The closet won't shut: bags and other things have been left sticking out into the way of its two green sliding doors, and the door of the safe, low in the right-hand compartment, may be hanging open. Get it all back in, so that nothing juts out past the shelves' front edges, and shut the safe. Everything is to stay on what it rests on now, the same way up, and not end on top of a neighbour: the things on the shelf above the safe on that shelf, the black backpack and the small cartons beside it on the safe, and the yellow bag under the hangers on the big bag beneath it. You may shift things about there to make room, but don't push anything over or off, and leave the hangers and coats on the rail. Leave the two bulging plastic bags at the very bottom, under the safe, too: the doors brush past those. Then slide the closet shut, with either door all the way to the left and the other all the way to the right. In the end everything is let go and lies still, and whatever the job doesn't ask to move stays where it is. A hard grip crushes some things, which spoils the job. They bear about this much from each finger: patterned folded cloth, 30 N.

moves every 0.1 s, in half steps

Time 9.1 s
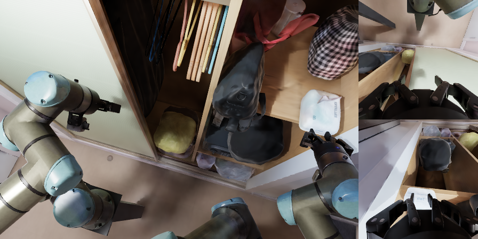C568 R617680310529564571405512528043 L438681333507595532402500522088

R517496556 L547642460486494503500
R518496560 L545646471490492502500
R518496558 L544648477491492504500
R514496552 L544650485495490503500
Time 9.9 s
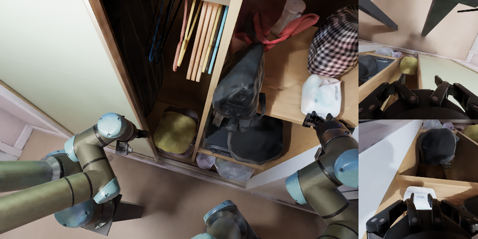C568 R622679325529564571405512528043 L455738326502597523400500509088

R492486479 L531626504502490502500
R476466462504496501500 L528616507502490502500
R466452452507492503500 L528614507502490502500
R453432460515478505500 L526612507502490500500
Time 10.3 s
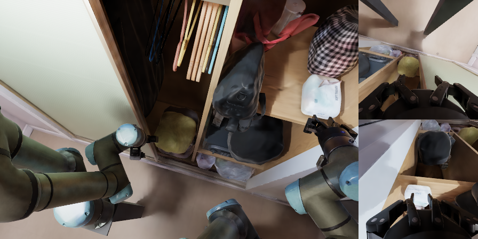C568 R617672319525563574404510524043 L461759327500597525400499503088

R449428479522466508500 L526612507504492499500
R447426498528458509506 L526614509504490501500
R450428504528460509506 L527618511504490501500
R460442504522468508508 L531626512504490501500
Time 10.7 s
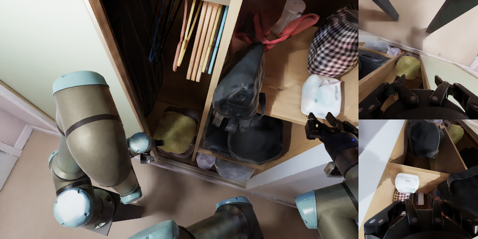C568 R607660318502550586400502501049 L466780329498596527400499497088

R468452502518474507500 L531634512506492501500
R480472502511484504500 L531642512509492502500
R488480502508488500500 L531646514509492502500
R496492501 L529646515511494502500
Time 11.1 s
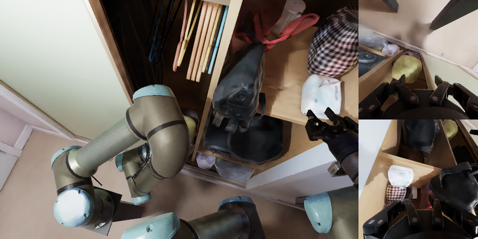C568 R604654318492544589400500490052 L472806331496595532400498492088

R498494500 L529646513511498502500
L527644511513502504495
L525644511513502506495
L523644512516506507493
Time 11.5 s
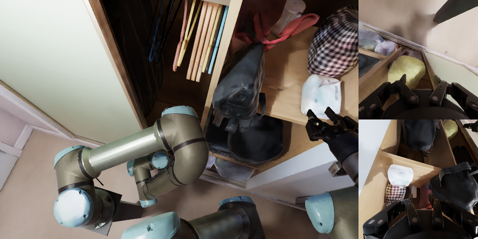C568 R604654318491544589401500490052 L476833334494592540400497492083

L520644510518510507500
L514644509520520510492
L510644510525524511495
L506644509529534515488
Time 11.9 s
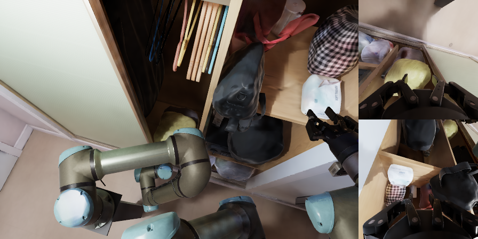C568 R604654318491544589401501490052 L479856335493586550400491501075

L501644506532540516493
L499630504530540519488
L499614504528534517495
L498578502518522511494
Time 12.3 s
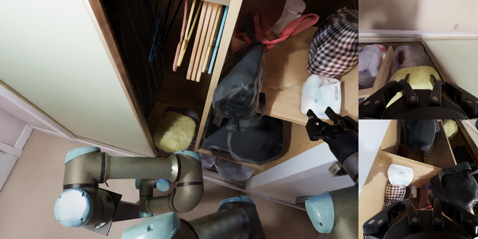C568 R604654318491544589401501490052 L480882337500573568405478523064

L498552502512516508500
L498522500505506503500
L500510500
hold
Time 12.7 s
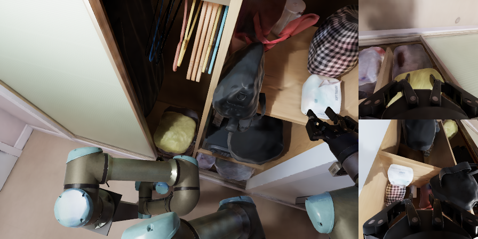C568 R604654318491544589401501490052 L480887337501571571407475527062

hold
hold
R490498492498504500500 L502504512
R481496485496506501500 L506506521
R454492464488514502511 L510510543
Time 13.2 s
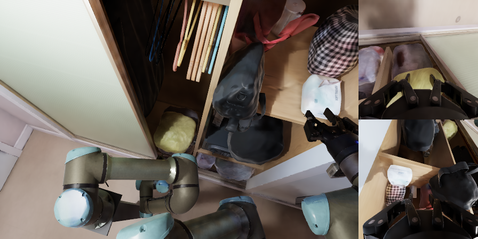C568 R601653316493545589400500493052 L480887339501571571407475527062

R437488449482520502511 L514514552
R415482441478526500518 L514510552
R412482446480526500508 L512506542
R413486464482522502512 L512500542
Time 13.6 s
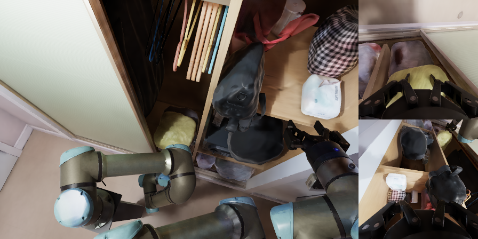C568 R586650307506556582400500508071 L482889348501571571407474527062

R422490477484518501505 L518496548
R431494491486514503508 L521494553
R436496496488514502500 L521494555
R440498504490512502506 L522494559
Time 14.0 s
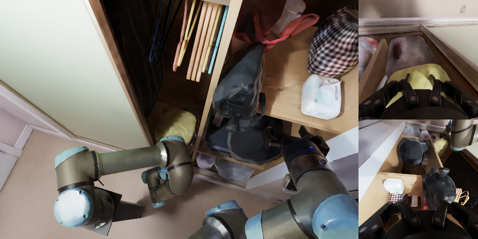C568 R575649304513563577401500516079 L485889356501571571407474527062

R440500508490510502500 L519492557
R441500510490510502505 L518494549
R439500512491510504500 L516494540
R434500517492510502500 L511496522
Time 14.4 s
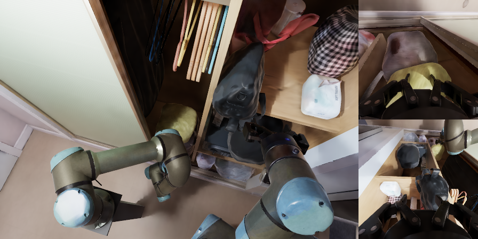C568 R562649306518568571403500524084 L487888366501571571407475527062

R431502522492510502500 L506496511
R431506532494506501500 L504498501
R436510539496504501500 L504498501
R452510536 L504498501
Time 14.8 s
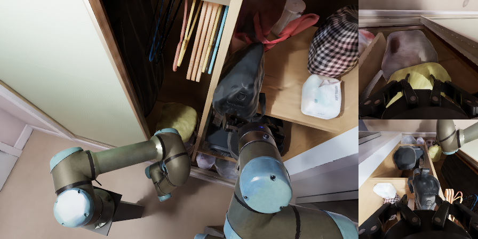C568 R550649312520570568404500528084 L487888366501571571407475527062

R463508530 L504498501
R485504515 L504498501
R493504507
hold
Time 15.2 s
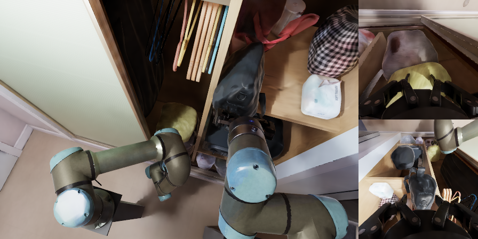C568 R547650315520570568404500528084 L488888366501571571407475527062

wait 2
R500496508
R500490518
R499478537
R499474549
R504480552
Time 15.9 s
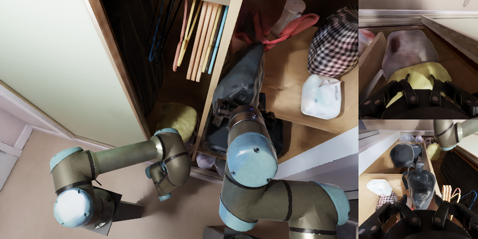C568 R547646322520570568404500528084 L488888366501571571407475527062

R507490547
R510500543
R510504543
R512508542
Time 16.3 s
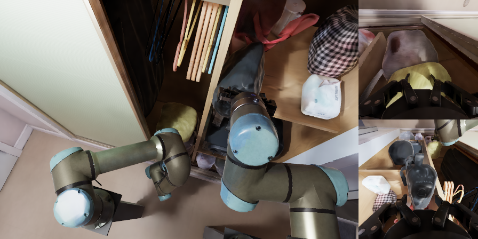C568 R549646330520570568404500528084 L488888366501571571407475527062

R512506542
R511506537
R508504531
R505502517498500500468
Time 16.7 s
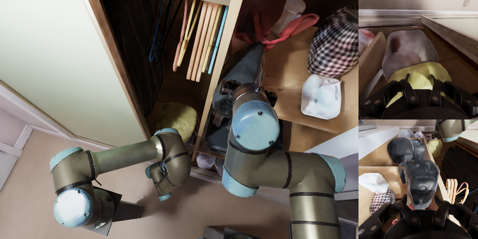C568 R551648336520570568404500528083 L488888366501571571407475527062

R502500508500500500468
R500500500500500500470
R500502500500500500486
R500502500498500500494
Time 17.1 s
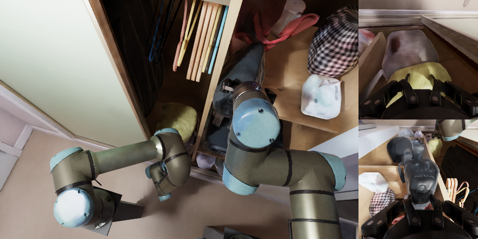C568 R551647336520570568404500528056 L488888366501571571407475527062

hold
hold
hold
hold
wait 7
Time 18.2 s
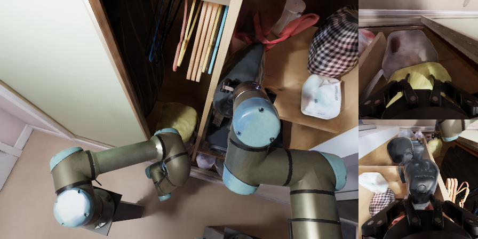C568 R551647336520571568404500528056 L488888366501571571407475527062

R500502500500500500474
hold
hold
hold
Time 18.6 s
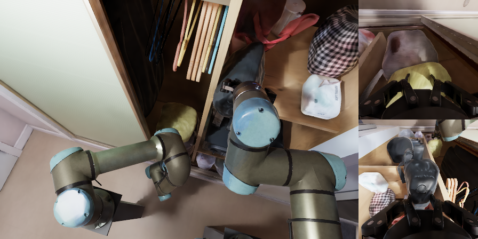C568 R551647336520571568404500528056 L488888366501571571407475527062

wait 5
R503496495498500500490
R505492493496500501490
R506488489494500501490
R506486489494502501476
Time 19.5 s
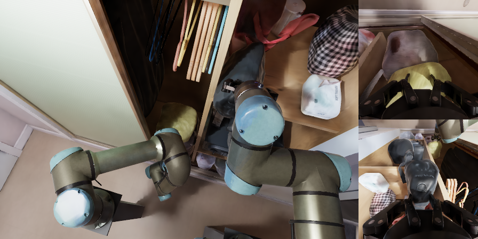C568 R551646335519572567404500528052 L488888366501571571407475527062

R505490493496502501478
R504494497498500500480
R502502500500500500489
hold
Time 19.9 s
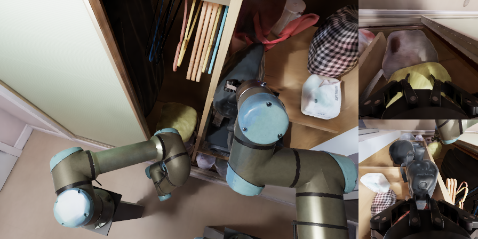C568 R552645334519573566404500528031 L488888366501571571407475527062

hold
hold
hold
R500502500498500502504
R500500502
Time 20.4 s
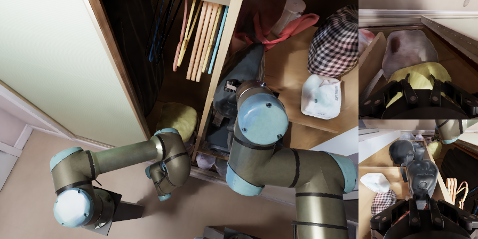C568 R552645334519573565404500528033 L488888366501571571407475527062

R501498504493500504519
R502496508488500502516
R505494513485500505534
R505494515485500505522
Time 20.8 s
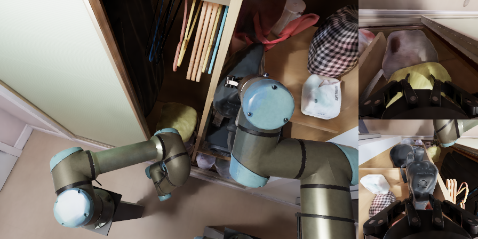C568 R552644336517578560404500528058 L488888366501571571407475527062

R507498525482500510530
R509504533480498514518
R512512542479498518516
R512516542479498518505
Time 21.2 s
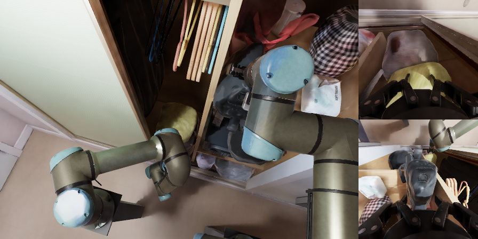C568 R554646342509587549404495528084 L488888366501571571407475527062

R509516535484500513500
R507514525491500508500
R505514517
R505514515
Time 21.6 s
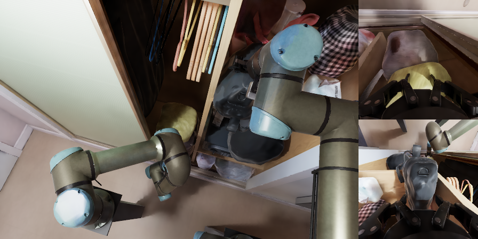C568 R555649347505590544404492528085 L488888366501571571407475527062

R503514514
R503516514
R502510508500500500467
R501504504500500500467
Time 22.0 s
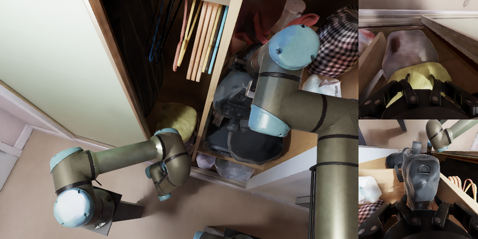C568 R555651349505590544404491528077 L488888366501571571407475527062

R500500500500500500468
R502502500500500500482
R502502500500500500486
R502502500500500500487
R502502500498500500487
hold
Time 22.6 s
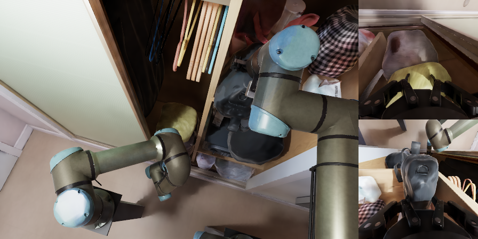C568 R555651349505589545404491528066 L488888366501571571407475527062

hold
hold
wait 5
R500500490
R498500482
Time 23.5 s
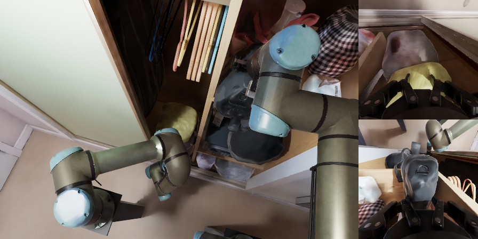C568 R555651348505590544404491528065 L488888366501571571407475527062

R498500470
R500502467
R507502472
R516504478
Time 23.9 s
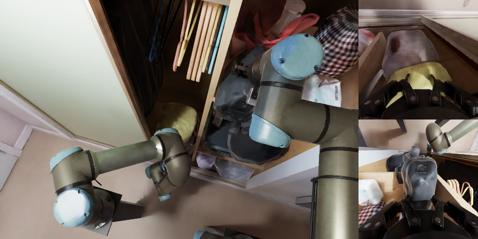C568 R555650343504589544404491527065 L488888366501571571407475527062

R514504487
R509504492
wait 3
R511502496
R521502492
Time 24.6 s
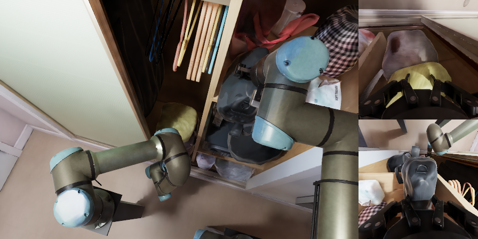C568 R557650342504590544404491528065 L488888366501571571407475527062

R533500489
R537500489
R540500488
R542500486
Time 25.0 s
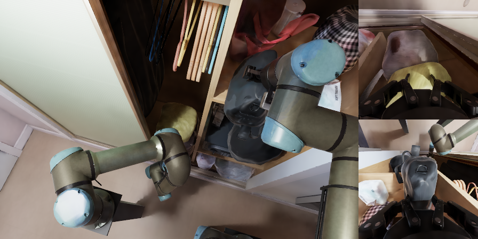C568 R564650340504590544404491528065 L488888366501571571407475527062

R546498485
R552498486
R556498485
R556498485
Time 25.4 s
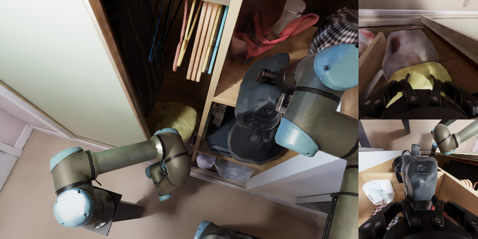C568 R573650337504590544404491528065 L488888366501571571407475527062

R555498491
R553498498
R544498516
R534498530
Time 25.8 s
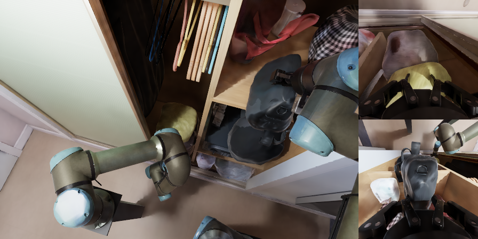C568 R582650338504590544404491528065 L488888366501571571407475527062

R525498542
R521498545
R514498542
R512500538
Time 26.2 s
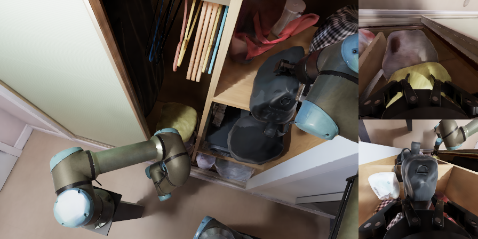C568 R586650346504590544404491528065 L488888366501571571407475527062

R510502531
R500500500
R500500500
R491498473
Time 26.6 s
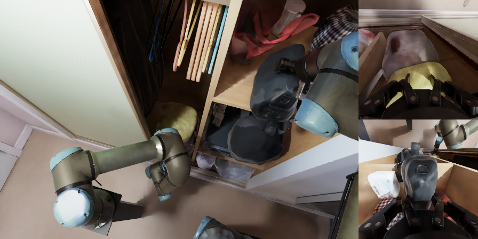C568 R586650346505590544404491528065 L488888366501571571407475527062

R495500487
R498500490
hold
hold
R500496498496500501490
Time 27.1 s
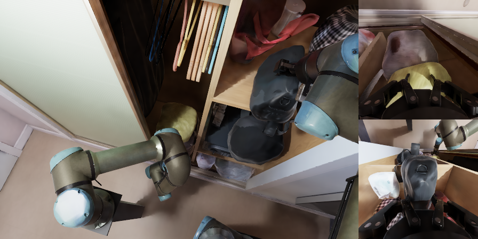C568 R585650345505590544404491528064 L488888366501571571407475527062

R499492496493500504490
R502486502489500504490
R503480505489500504490
R506486519494500501490
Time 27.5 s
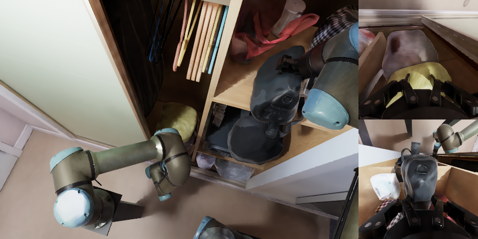C568 R586648345502592538405491528064 L488888366501571571407475527062

R507494527
R508500531
R508502529502500500490
R504508520505500497490
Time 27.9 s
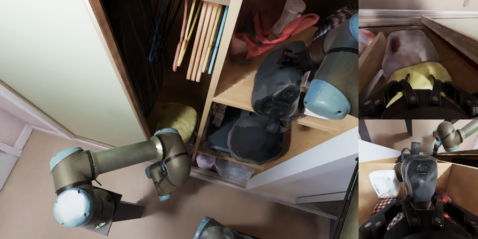C568 R587648350503592538405491528064 L488888366501571571407475527062

R503514514509500496490
R501516506509500496490
R501512504510500498490
R500508502
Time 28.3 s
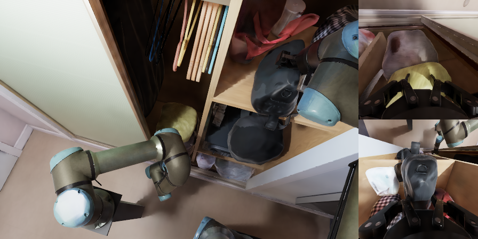C568 R587650351505590544404492528063 L488888366501571571407475527062

R500508500
R500508500
R500508500
R500508500
R500508500
R500508500
R500508500
R500508500
R500508500
R500508500
R500508500
R500508500
R500504500498500500514
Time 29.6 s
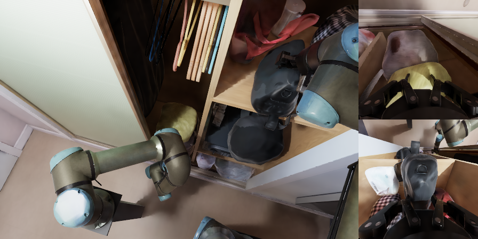C568 R587650351505589545404491528063 L488888366501571571407475527062

R500502500498500500506
R499500496498502500510
R499494494
R495490485500500500513
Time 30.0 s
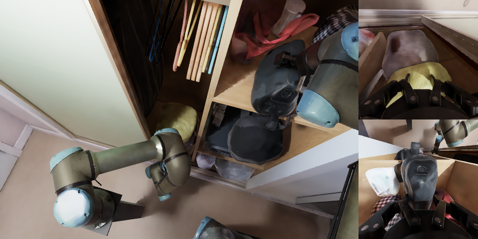C568 R587650351505590544405491528074 L488888366501571571407475527062

R494488479500500500510
R488486462504500497513
R486486452507500495500
R479480427512500487500
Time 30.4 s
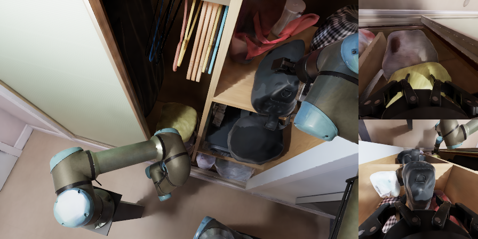C568 R585648343507589546404493528087 L488888366501571571407475527062

R477478413515502485500
R472486398519502484500
R472498398522502486500
R473522403522500487491
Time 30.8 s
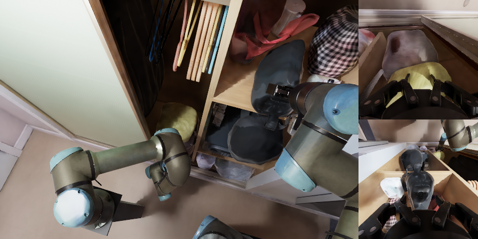C568 R580647326515581556404498529087 L488888366501571571407475527062

R474542409520500490491
R477562425519500492484
R479566435519500494492
R489570465517500495485
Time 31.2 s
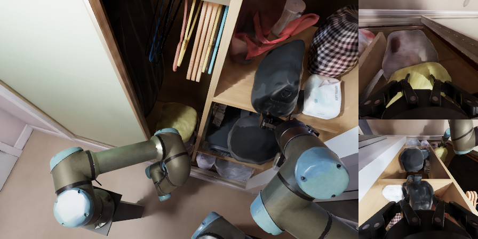C568 R576656313519574564404500528070 L488888366501571571407475527062

R497570484513500495492
R502568512509500496485
R506564521508500498492
R507548523506500499490
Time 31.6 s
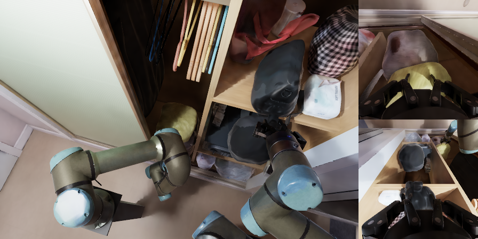C568 R576670313521569570404500528054 L488888366501571571407475527062

R505534515
R501514506
R500506502
hold
